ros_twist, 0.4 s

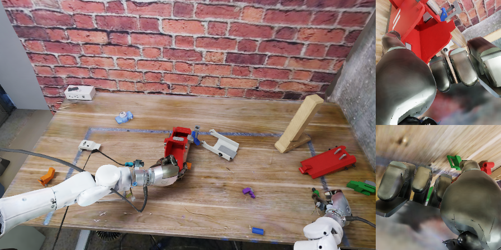R 489 -491 35, 71 10 -70, -14 99 -1, 28, tips 0 -142 245, 1 -179 247, 12 -136 156, 36 -137 150, 50 -146 133. L 579 71 78, 96 -13 -26, -14 -99 -1, 74, tips -50 130 231, -50 219 227, -16 150 130, 6 152 125, 21 163 111. Camera 35 -25 880, 68 4 -74, 7 -100 0

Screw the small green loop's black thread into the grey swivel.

right_twist: {linear: {x: 0.022, y: 0.006, z: -0.022}, angular: {x: 0.00, y: 0.00, z: -0.03}}
right_gripper: {position: 0.028}
right_thumb: {thumb_x: 0.000, thumb_y: 0.000, thumb_z: 0.000}
right_index: {index_x: 0.000, index_y: 0.000, index_z: 0.000}
right_middle: {middle_x: 0.000, middle_y: 0.000, middle_z: 0.000}
right_ring: {ring_x: 0.000, ring_y: 0.000, ring_z: 0.000}
right_little: {little_x: 0.000, little_y: 0.000, little_z: 0.000}
left_twist: {linear: {x: 0.000, y: 0.000, z: -0.003}, angular: {x: -0.02, y: -0.01, z: 0.00}}
left_gripper: {position: 0.030}
left_thumb: {thumb_x: 0.000, thumb_y: 0.000, thumb_z: 0.000}
left_index: {index_x: 0.000, index_y: 0.000, index_z: 0.000}
left_middle: {middle_x: 0.000, middle_y: 0.000, middle_z: 0.000}
left_ring: {ring_x: 0.000, ring_y: 0.000, ring_z: 0.000}
left_little: {little_x: 0.000, little_y: 0.000, little_z: 0.000}
